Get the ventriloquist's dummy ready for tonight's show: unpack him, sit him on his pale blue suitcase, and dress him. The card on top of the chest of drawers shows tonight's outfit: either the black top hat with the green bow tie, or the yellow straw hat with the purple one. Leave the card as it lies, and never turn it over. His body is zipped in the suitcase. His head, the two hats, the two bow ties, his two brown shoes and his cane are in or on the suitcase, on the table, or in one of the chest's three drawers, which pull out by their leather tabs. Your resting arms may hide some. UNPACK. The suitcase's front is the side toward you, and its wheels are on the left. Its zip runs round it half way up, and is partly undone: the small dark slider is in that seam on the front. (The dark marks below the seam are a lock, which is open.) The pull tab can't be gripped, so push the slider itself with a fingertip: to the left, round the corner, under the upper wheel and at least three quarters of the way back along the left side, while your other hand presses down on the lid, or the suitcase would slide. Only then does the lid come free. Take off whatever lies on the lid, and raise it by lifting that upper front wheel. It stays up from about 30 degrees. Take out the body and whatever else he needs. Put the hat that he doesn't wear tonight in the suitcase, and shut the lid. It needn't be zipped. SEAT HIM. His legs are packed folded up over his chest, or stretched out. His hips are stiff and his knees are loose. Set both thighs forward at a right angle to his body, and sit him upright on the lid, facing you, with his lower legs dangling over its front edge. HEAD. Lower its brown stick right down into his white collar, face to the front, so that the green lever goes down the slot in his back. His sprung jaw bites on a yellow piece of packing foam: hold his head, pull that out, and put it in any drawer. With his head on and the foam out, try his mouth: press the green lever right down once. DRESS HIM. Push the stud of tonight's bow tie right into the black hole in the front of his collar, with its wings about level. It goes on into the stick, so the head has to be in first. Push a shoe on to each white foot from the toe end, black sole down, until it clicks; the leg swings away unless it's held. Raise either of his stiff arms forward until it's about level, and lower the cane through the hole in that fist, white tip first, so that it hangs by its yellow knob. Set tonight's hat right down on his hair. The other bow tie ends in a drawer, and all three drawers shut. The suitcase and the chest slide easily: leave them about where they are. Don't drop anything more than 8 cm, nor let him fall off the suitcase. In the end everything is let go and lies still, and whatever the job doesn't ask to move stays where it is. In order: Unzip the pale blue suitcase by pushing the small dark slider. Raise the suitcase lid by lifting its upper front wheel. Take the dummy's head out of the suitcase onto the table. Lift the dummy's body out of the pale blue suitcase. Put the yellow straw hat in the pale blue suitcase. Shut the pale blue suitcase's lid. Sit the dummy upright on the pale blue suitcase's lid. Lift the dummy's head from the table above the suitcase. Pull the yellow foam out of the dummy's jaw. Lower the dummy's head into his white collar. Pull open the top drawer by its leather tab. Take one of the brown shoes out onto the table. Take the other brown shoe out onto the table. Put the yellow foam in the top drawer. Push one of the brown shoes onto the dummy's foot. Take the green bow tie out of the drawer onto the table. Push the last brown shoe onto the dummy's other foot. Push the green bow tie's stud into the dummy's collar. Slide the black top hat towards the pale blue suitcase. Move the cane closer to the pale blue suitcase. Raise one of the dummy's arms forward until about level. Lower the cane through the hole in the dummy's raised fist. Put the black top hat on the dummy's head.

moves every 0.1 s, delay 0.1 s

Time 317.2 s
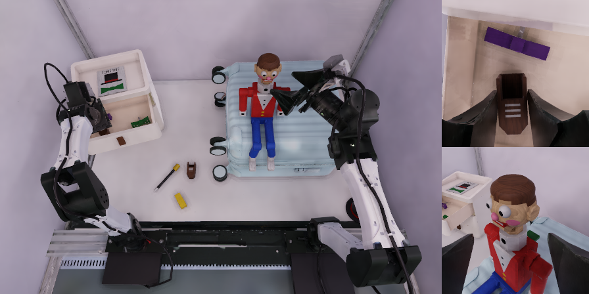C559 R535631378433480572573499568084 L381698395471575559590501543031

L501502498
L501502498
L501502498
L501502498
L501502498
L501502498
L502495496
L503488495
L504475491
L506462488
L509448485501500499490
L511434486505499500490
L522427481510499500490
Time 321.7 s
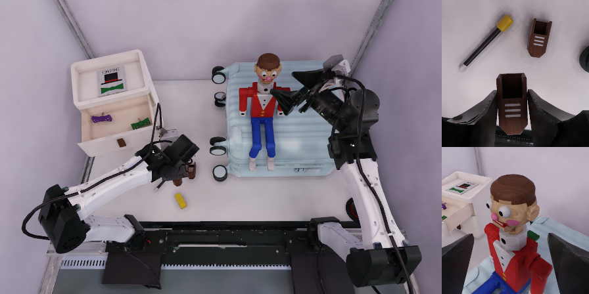C559 R535631378433480572573499568084 L451713354488582556598502518031

L531518503509500500490
L525513504508500499490
L526512505509499498490
L528513506510499497490
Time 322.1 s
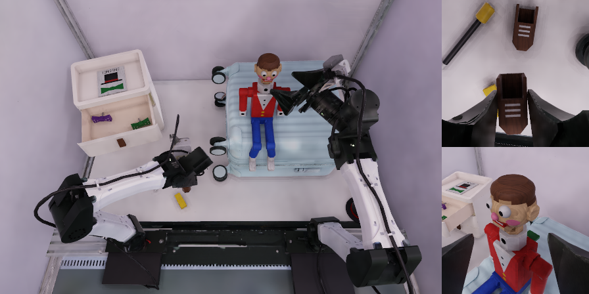C559 R535631378433480572573499568084 L458721351488581557599505514031

L532518504510499498490
L526513505509499498490
L519511508509497496490
L513508511509496495490
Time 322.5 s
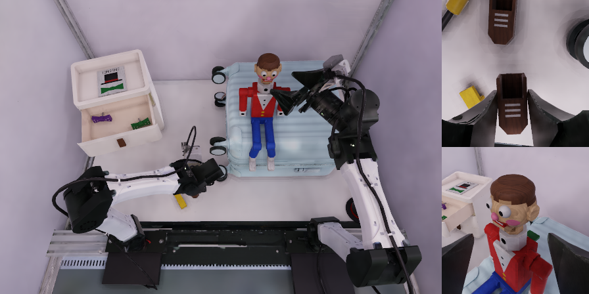C559 R535631378433480572573499568084 L466730349489580559599506511031

L510507510508497496490
L509507509507497497490
L509504509507498497490
L509503510507498497490
